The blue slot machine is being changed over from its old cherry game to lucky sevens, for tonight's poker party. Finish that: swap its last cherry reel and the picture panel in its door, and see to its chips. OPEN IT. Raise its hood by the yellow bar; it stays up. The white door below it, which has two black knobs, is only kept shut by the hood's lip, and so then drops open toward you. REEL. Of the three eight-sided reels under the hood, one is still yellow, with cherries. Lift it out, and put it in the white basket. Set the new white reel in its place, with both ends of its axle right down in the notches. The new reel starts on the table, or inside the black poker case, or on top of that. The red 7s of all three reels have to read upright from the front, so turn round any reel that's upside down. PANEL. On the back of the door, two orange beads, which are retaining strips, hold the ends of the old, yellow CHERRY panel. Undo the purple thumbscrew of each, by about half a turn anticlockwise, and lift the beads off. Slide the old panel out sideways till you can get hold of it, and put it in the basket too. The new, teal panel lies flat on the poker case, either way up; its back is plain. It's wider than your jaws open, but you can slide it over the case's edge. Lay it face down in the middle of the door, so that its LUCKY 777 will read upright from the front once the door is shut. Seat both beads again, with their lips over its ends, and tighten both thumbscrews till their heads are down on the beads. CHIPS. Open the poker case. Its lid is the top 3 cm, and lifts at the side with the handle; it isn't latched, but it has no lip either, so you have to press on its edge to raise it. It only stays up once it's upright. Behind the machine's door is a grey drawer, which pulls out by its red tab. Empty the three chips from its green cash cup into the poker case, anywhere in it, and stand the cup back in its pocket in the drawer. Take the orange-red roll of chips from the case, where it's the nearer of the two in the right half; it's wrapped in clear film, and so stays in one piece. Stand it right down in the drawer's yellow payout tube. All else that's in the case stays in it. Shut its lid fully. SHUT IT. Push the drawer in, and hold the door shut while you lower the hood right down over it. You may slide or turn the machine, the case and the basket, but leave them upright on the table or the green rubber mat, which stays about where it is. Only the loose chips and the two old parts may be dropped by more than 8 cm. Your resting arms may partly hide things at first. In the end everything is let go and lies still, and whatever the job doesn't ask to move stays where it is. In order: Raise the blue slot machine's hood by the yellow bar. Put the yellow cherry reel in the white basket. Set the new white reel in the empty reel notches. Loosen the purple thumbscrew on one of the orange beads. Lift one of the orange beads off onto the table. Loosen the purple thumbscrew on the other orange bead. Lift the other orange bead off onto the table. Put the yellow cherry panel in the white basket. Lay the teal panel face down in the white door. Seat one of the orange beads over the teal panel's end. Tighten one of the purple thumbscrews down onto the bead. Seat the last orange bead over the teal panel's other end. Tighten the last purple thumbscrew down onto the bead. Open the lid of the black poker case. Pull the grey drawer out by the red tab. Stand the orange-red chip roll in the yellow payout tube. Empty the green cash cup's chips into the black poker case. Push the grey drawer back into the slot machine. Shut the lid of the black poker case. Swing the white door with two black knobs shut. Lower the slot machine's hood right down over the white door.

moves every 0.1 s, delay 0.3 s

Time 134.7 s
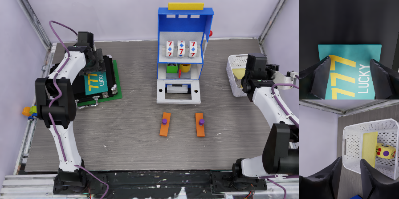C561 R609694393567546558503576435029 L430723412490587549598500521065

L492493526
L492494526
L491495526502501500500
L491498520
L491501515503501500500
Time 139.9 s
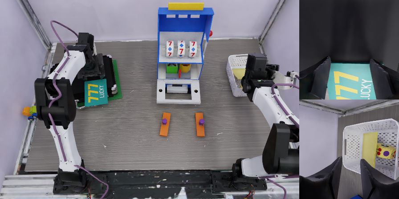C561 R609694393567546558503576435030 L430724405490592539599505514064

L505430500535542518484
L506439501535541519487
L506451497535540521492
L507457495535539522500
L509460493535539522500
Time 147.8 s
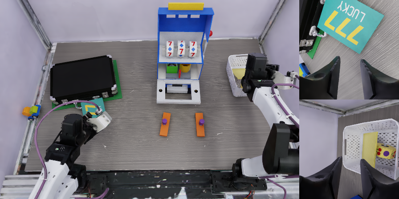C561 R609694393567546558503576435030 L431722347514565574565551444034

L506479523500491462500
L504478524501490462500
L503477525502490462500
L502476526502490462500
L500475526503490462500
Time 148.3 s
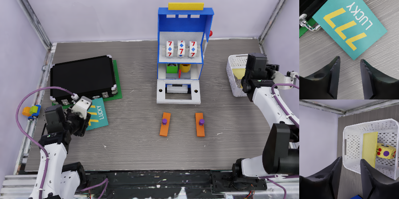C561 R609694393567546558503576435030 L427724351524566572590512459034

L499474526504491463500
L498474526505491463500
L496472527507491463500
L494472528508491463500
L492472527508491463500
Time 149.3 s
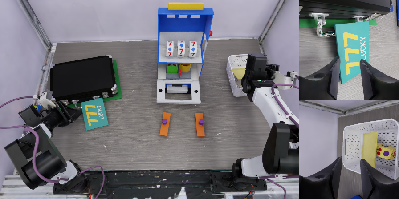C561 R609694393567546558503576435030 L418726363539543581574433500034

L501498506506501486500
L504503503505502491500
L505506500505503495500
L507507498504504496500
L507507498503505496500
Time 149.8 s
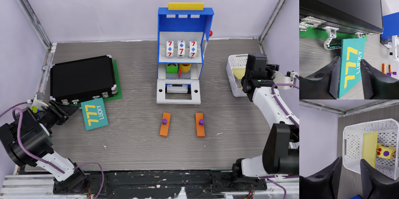C561 R609694393567546558503576435030 L414728369539532586557418505034

L507503497503505496500
L507497498503505497500
L506491498504504498500
L506490499504504498500
L507491498503504498500
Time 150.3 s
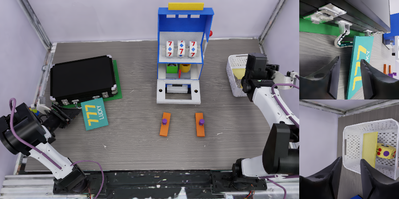C561 R609694393567546558503576435030 L414735368540532586554416506034

L507491498503505497500
L506492498502504498500
L505493499502503498500
L502495499
L501496500
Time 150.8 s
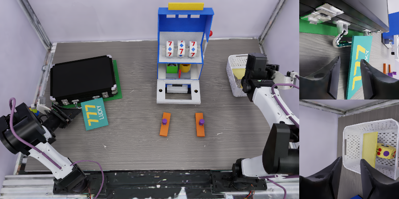C561 R609694393567546558503576435030 L415734368541530586554416504034

L500498500
hold
hold
hold
hold
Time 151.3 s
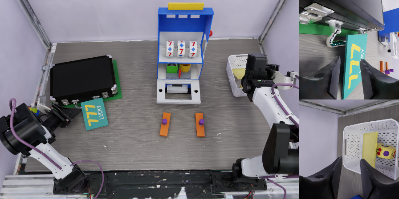C561 R609694393567546558503576435030 L416732368544527586552415500034

L503502503500499501500
L505503505501498502500
L509505506501498502500
L510508506501498503500
L510510507501498503500
L509511506500497502500
L509511505499497502500
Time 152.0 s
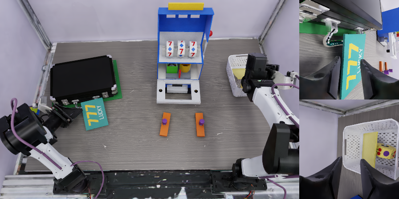C561 R609694393567546558503576435030 L418732368544526586552414500034

L510511505499498502500
L506508504
L502507504
L498505504500497502500
L497505504500498502500
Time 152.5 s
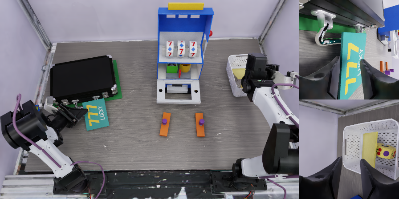C561 R609694393567546558503576435030 L423735369545527585551414500034

L498506503
L498506503
L498505503
L499502502
L499501502
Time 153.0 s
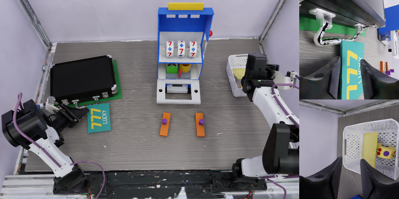C561 R609694393567546558503576435030 L424735369545527585552414501034

hold
hold
hold
hold
hold
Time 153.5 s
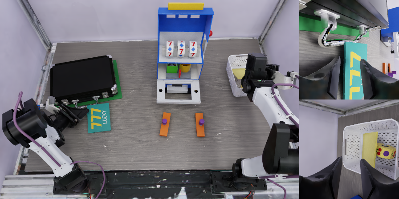C561 R609694393567546558503576435030 L423736370543528586553415502034

L501500499500502498500
L501501498499503497500
L501501498499504496500
L500499499499505495500
L501499501499506495500
L500499500499506495500
L499499500499505496500
L499499499499505496500
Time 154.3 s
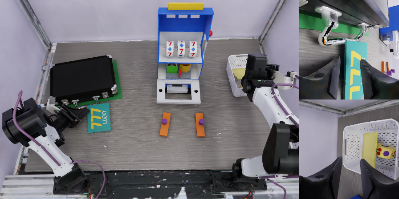C561 R609694393567546558503576435030 L424737369546528584551414502034

L500499500499504497500
L501499500500504497500
L503499500500503497500
L505499500500503498500
L506499500
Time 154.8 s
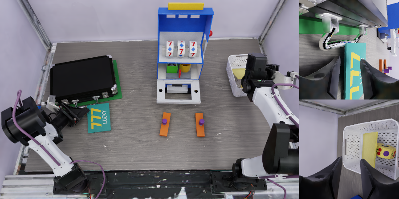C561 R609694393567546558503576435030 L424737370549528583548412501034

L506499499
L505499499
L503500499
hold
L502500499
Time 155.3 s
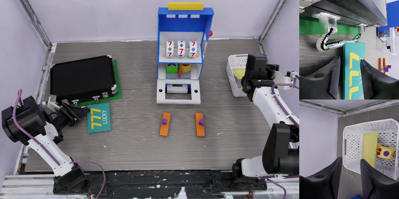C561 R609694393567546558503576435030 L425737370551527582548412500034

L502500498
L501500498
hold
hold
hold
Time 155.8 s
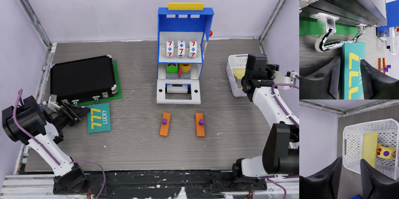C561 R609694393567546558503576435030 L425737371551527582548412499034

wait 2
L502500499
L502500501
L503500501
L504501501
L505501501
L505501501
L504501501
L504502501
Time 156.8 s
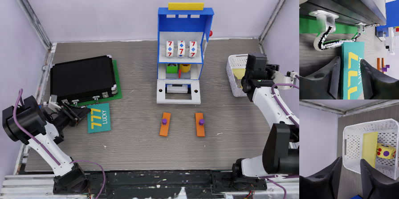C561 R609694393567546558503576435030 L426737370552527581546411500034

L502502502
L501502502
L499502502
L499502502
L499502502
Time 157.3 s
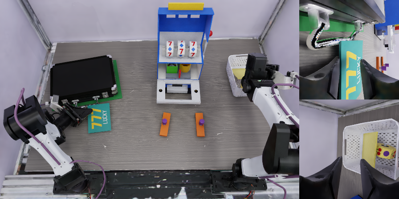C561 R609694393567546558503576435030 L428737370553526581546411499034

L499502502
L499502502
L499502502
L499502501
hold
hold
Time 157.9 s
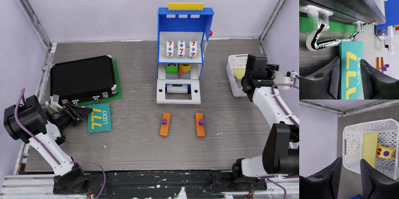C561 R609694393567546558503576435030 L428737370552526581546411499034

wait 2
L500501500499500500492
L500501500499500500492
L500499500500500500494
L501498499
L501497499
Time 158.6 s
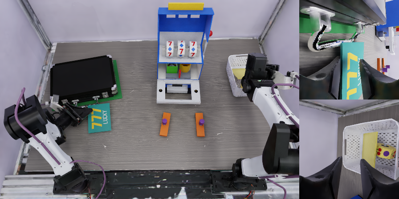C561 R609694393567546558503576435030 L428737371552527581547412499031

L501496499
L501496499
L501496499
L501495499
L501495499
L501495500
L501494500
L501495500
L501496500
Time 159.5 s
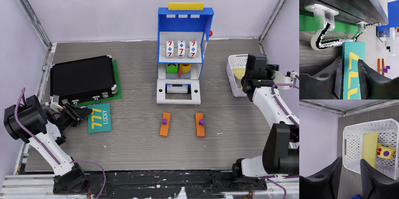C561 R609694393567546558503576435030 L428738370551528581546411501026

L501498500
hold
hold
hold
hold
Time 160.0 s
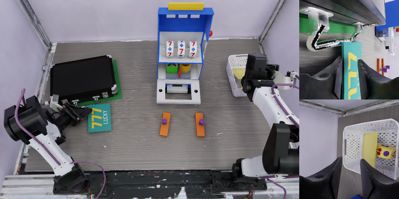C561 R609694393567546558503576435030 L428737371551527582547412500026

L500500500500500500491
L500500500500500500491
L500500500500500500493
hold
hold
hold
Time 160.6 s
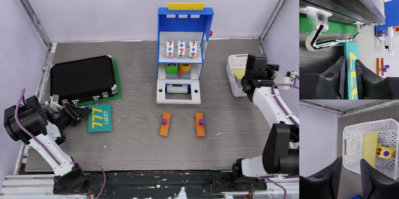C561 R609694393567546558503576435030 L428736370552527581547412500017

L500500500500500500483
L500500500500500500483
L500500501500500500491
L499501501500500500494
L499501501500500500494
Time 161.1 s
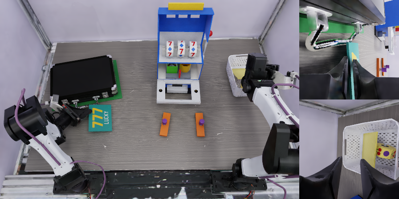C561 R609694393567546558503576435030 L428736370552527581546411500008

L499501501500500500494
L500497500498500500494
L502492500497499499494
L503487500497499499494
L504484501
L504485500497499499495
L503487499496498499496
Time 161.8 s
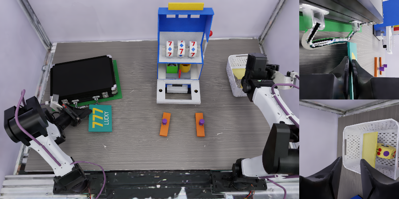C561 R609694393567546558503576435030 L428735370552527581545411500006

L503485497495498498496
L503481496495498498497
L503477495495498498497
L503474495495498498497
L501475498498498499497
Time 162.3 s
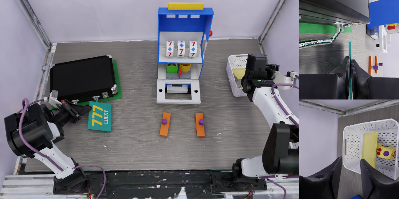C561 R609694393567546558503576435030 L430727370554526580546411499004

L499475501500498500497
L497483504
L496490505
L496495506498498499497
L496497506498498499497
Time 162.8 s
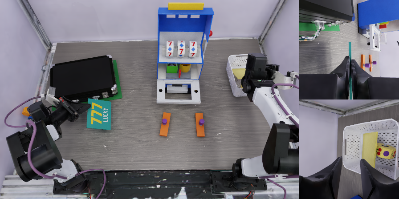C561 R609694393567546558503576435030 L432717367553526581547412497004

L496496507
L495496507
L496496506
L498499504
L499501502
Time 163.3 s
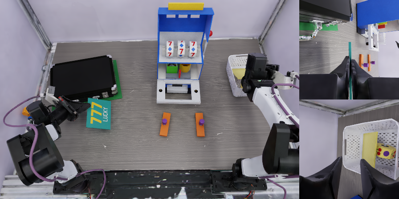C561 R609694393567546558503576435030 L432716367553526580546411498004

hold
hold
hold
hold
hold
